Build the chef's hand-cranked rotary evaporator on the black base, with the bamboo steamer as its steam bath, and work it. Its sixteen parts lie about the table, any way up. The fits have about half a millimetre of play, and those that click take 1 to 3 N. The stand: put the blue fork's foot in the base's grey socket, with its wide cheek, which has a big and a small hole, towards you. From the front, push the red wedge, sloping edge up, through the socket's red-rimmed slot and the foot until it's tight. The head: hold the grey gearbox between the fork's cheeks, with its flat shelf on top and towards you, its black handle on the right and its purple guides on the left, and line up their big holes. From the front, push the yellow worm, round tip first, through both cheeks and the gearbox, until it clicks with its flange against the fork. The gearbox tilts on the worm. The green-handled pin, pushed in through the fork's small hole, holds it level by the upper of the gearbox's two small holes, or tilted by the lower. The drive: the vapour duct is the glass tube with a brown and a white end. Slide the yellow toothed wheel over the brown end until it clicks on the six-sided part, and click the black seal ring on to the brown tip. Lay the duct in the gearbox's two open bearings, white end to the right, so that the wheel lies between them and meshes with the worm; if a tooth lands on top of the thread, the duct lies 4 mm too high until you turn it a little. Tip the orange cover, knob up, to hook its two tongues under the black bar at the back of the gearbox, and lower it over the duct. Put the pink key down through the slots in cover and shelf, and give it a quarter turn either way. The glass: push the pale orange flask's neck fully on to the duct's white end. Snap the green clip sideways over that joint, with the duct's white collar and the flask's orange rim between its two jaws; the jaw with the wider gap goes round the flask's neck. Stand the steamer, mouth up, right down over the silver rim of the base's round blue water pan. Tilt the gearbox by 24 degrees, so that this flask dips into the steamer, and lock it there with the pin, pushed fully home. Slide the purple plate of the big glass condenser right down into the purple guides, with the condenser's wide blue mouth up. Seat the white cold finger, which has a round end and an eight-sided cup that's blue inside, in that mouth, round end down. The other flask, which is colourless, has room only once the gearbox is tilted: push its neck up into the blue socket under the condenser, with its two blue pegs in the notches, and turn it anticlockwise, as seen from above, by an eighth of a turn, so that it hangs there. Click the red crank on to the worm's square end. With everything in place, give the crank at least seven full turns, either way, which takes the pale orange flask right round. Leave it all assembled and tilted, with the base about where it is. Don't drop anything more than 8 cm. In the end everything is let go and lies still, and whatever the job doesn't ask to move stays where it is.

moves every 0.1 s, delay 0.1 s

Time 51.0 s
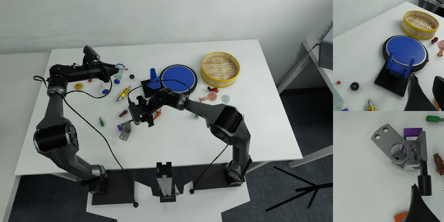C562 R460704347444583502460472587031 L441665388572547551563487423020

R502499501
hold
hold
hold
R504500507497503501500 L500500500500500500536
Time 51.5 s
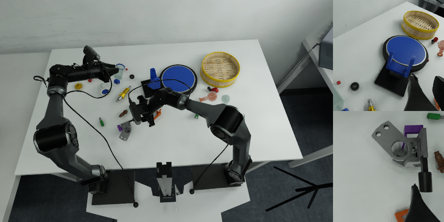C562 R461704347445583502460472587031 L441665388572547551563487423020

R508500515495506502500 L500500500500500500536
R513500526491511505500 L500500500500500500523
R516500533489514507500 L500500500500500500505
R511501526491511506500
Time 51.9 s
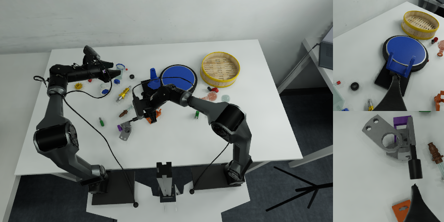C562 R465703355442581502472477593031 L441665388572547551563487423056

R512502526491510506500 L507507498496502502500
R514503528490511507500 L514515495493503503500
R511503523491509506500 L513516495493503503500
R513502525492510507500 L519524493490503505500
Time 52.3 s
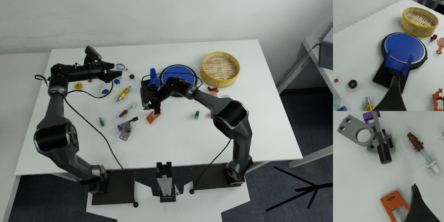C562 R470702365437578503486485598031 L443667387572550548562485423056

R514501526492510507500 L523531491487504507500
R514501525492510507500 L523534490486504507500
R517501528492510508500 L523537488485504509500
R519500529492511509500 L523538487485503510500
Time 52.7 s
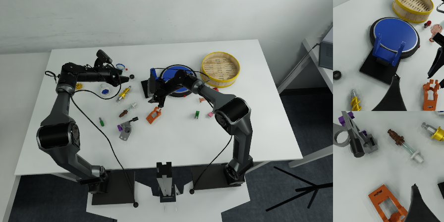C562 R476701373433574505500492600031 L450675384570561536559479422056

R517499527493510509500 L522535487487503510500
R519498528493511510500 L521536486487503511500
R521497529494511510500 L521538484487503513500
R519497527494510509500 L519535485488503512500
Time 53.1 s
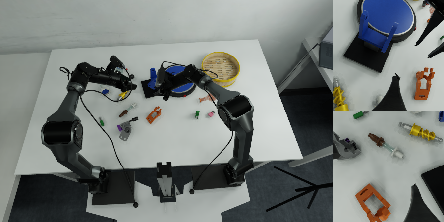C562 R483700383427567510514500599031 L458685379564573524558474423056

R521497527495510510500 L518534484490502513500
R523496528495511511500 L517534483490502514500
R522497526496510510500 L516532484491502514500
R525497527496510510500 L515534483492502515500
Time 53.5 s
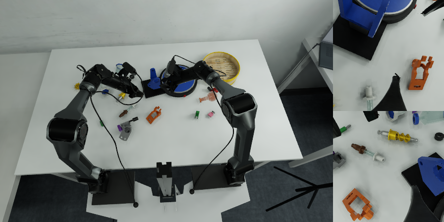C562 R490697392423561516525507597031 L463693374555582514559474424056

R526497527496510510500 L515534483493502516500
R523496524497509510500 L513530486495502515500
R524495523497509510500 L513531484496502516500
R523495522498509509500 L513530485498502517500
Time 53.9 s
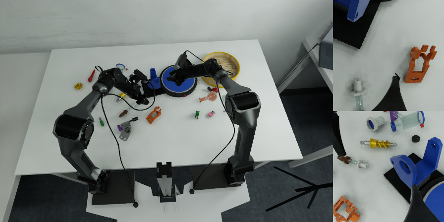C562 R500695402419554524537514592031 L469703369539592506561478424056

R517497517498506507500 L511524488499502513500
R515498514499505506500 L509522489500502513500
R513499512499504506500 L508521490500502512500
R511500510499504506500 L508519491501502511500
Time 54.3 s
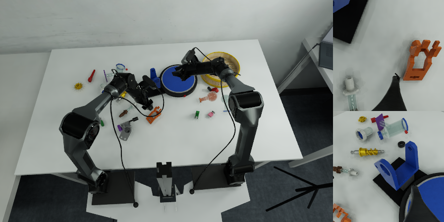C562 R506693407418549530543518588031 L472708365526597504562487423056

R509500509500503505500 L508517492501502509500
R507501507500502504500 L507514494502502508500
R505502506499502503500 L506513494502501507500
R504503505499501503500 L505512495502501506500
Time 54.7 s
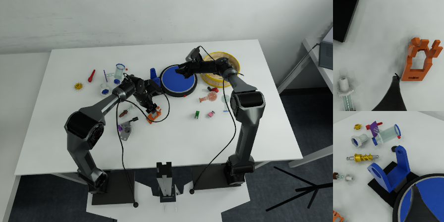C562 R509692410418546533546520586031 L475712363517598505562493421056

R502503503 L505511496501501506500
R500503502 L505512495502502506500
R498503502 L505511495502502506500
R498503501 L505509497502502505500
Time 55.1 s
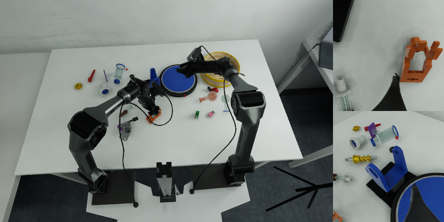C562 R510692410418546534547521586031 L476714362512599507561498421056

R498503501 L503508498501501503500
R498503501 L502506499
R499502501 L501505499
L501505499
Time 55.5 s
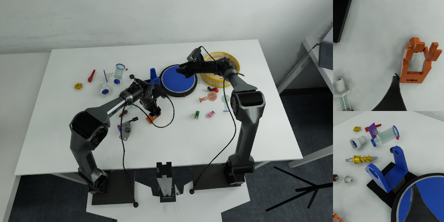C562 R510693411417545533546522586031 L477714361510599507561500421056

L501505499
L501504499
L500503499
L500502499
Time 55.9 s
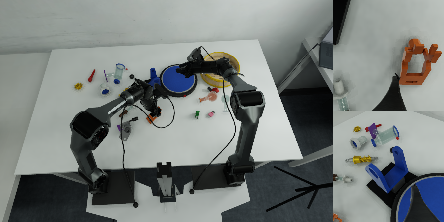C562 R510693411417545533546522586031 L477715361510599507561500420056

hold
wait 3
L501510501
L502518502
L502521502
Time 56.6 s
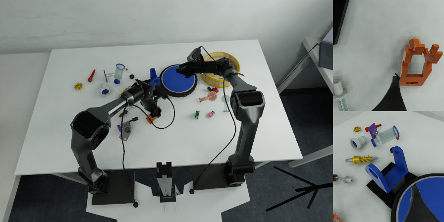C562 R510693411417545533546522586031 L477718361509599507561500420056

L502519502
L503515501
L503512501
L502510501
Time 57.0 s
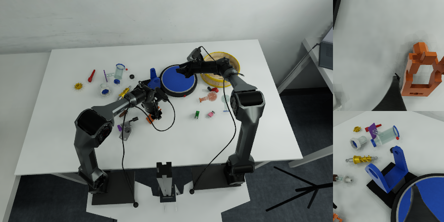C562 R510693411417545533546522586031 L478724362509599507561500420056

L502509501
L502506500
L501506500
L501507500
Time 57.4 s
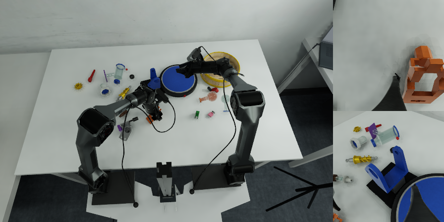C562 R510693411417545533546522586031 L478726362509599507560500420056

L501506501
L501504501
hold
hold
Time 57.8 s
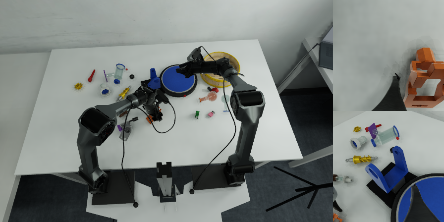C562 R510693411417545533546522586031 L478728362509599507560500420056

hold
hold
L500499500500501500471
L500499500500501500471
L500499500500501500483
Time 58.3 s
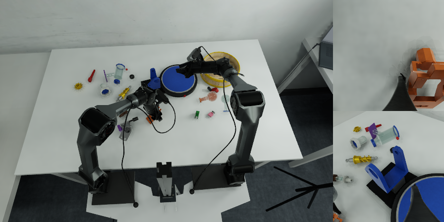C562 R510693411417545533546522586031 L478728362509599507560500420041

L500500500500500500487
L500500500500500500487
L500500500500500500487
L500496500
L500492500
L500483500
L500473500
L500476500
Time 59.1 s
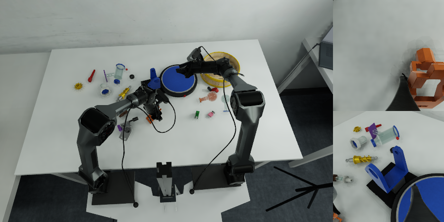C562 R510693411417545533546522586031 L478726362509599507560500420041

L500484500
L499492500
L500494500
L500494500
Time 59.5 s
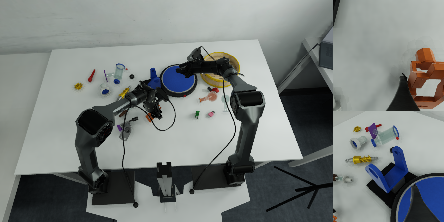C562 R510693411417545533546522586031 L478723362509599507560500420041

L500494500
L500495501
L501497501
L501498500
hold
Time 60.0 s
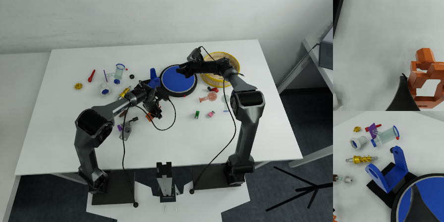C562 R510693411417545533546522586031 L479722362509599507560500420041

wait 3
L493500507
L486500514
L480502520
L478504521
L480506518500500501490
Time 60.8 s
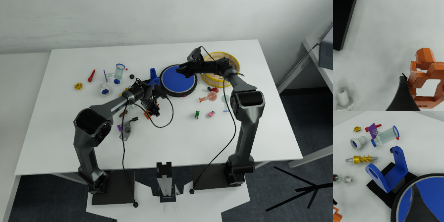C562 R510693411417545533546522586031 L475721366509599508560501420041

L487507511
L491510507
L494513505
L495514505
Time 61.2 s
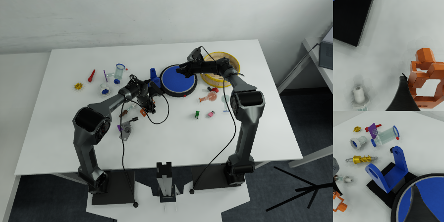C562 R510693411417545533546522586031 L471722369508599508560502420041

L495514505
L496514504
L497515502
L497516501
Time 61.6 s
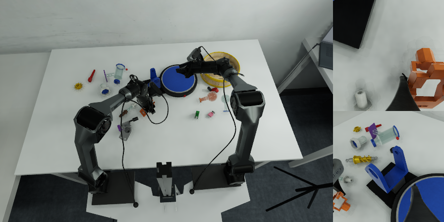C562 R510693411417545533546522586031 L470724370508599509559502420041

L497515500
L497512500
L497509500
L497508501
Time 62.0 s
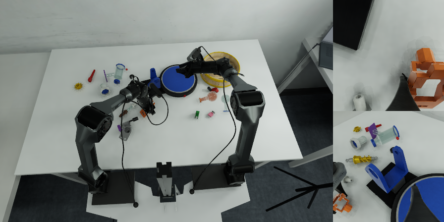C562 R510693411417545533546522586031 L470726370508599509559502419041

L497508501
L498506500
L499504500
hold
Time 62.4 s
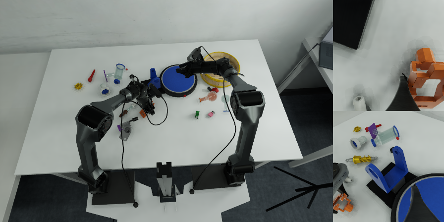C562 R510693411417545533546522586031 L469728370508599508560501420041

hold
hold
hold
L500500500500499500517
L500500500500499500517
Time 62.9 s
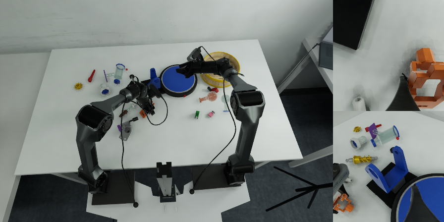C562 R510693411417545533546522586031 L469728370508599508560501420044

L500500500500499500512
hold
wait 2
L499495499
L499490498500501500500
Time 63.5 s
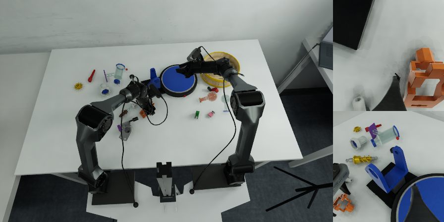C562 R510693411417545533546522586031 L469728370509599508560501420056

L497478497
L496466496
L497471497
L499480499
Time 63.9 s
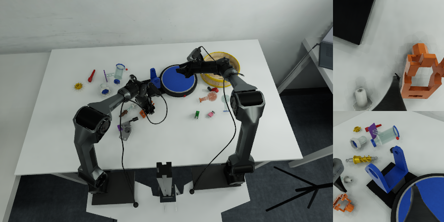C562 R510693411417545533546522586031 L469721369509599508560501420056

L499490500
L499494501
L500494501
L500494501
L500494501
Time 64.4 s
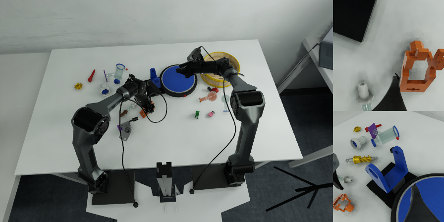C562 R510693411417545533546522586031 L469720369509599508560501420056

L500496501
L499498500
hold
hold
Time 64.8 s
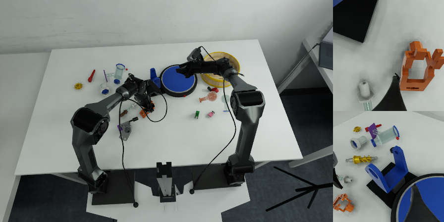C562 R510693411417545533546522586031 L469719370509599508560501420056

hold
hold
L494497510500497499474
L489494519501494498474
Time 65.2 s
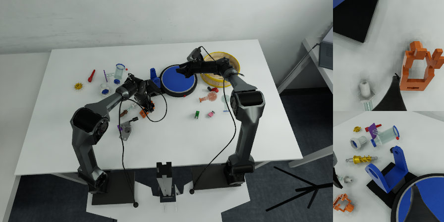C562 R510693411417545533546522586031 L468719370509599508560501420045

L482490529502491496485
L479490532502490495500
L477491532502490495500
L476491531501490495500
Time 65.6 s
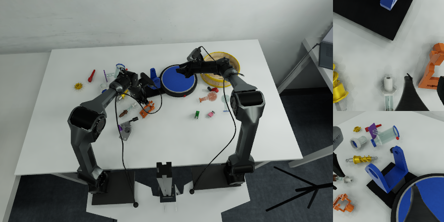C562 R510693411417545533546522586031 L461715379511599513567502426031

L475491530501490495500
L474491530502490495500
L472491528502490496500
L471491527502490496500
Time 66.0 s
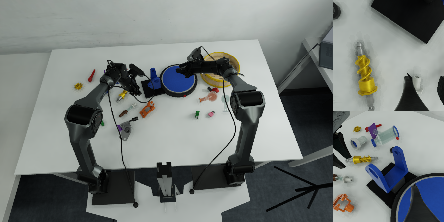C562 R510693411417545533546522586031 L452710389514597517576501435031

L471491526502491496500
L469493525503491495500
L468494524503491495500
L467495523503491495500
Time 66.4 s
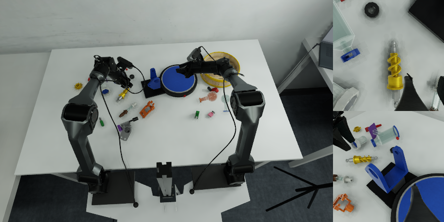C562 R510693411417545533546522586031 L440707397515596523582500443031

L467501523503491496500
L466507522503491496500
L466511522504491496500
L465512523505491496500
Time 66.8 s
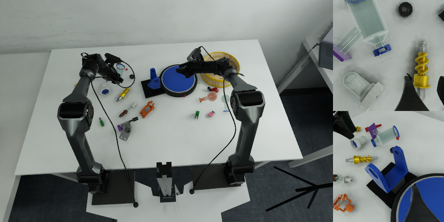C562 R510693411417545533546522586031 L426707403516595528588499453031

L464512523506491497500
L463512522506491497500
L462512521506491497500
L461512520506491498500
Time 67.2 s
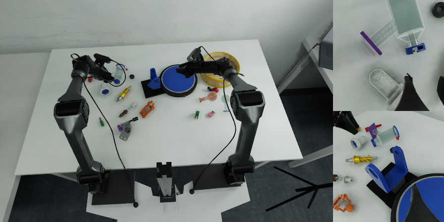C562 R510693411417545533546522586031 L413711408515593534593499462031

L462512518506491498500
L461511516506491498500
L460511515506491498500
L464510513505492499500
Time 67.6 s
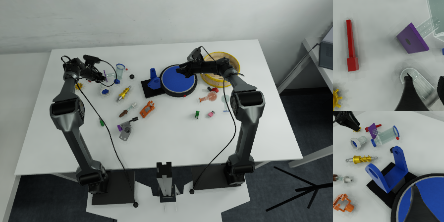C562 R510693411417545533546522586031 L400715411513591539596499471031

L466509512505492499500
L470508510505493499500
L474507509505494499500
L483505508504496499500
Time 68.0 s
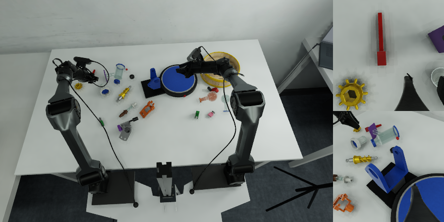C562 R510693411417545533546522586031 L389717413510590543598499478031

L487505507503496499500
L488504506503496500500
L488504506503496500500
L488504506503496500500
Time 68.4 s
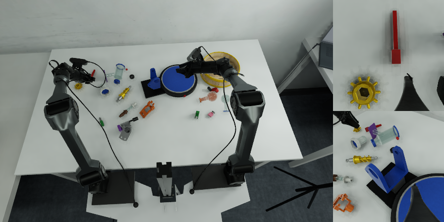C562 R510693411417545533546522586031 L385718413509589545598500481031

L492505505502497499500
L493505505
L492504505
L491503504502498500500
